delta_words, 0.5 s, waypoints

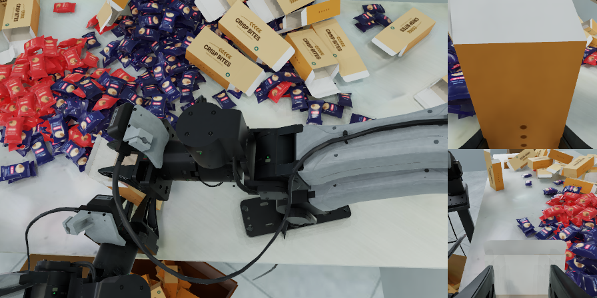R -163 434 191, -96 24 12, 13 3 99, 41. L -143 533 166, 19 17 97, 95 -27 -14, 39. Camera 610, 0 90 43, 100 0 0

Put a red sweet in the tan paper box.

R right 50 up 42 near 4 tipnear 1 cw 1 tipright 7 close 5 L right 9 down 3 away 5 tipaway 1 cw 2 tipleft 5 close 2
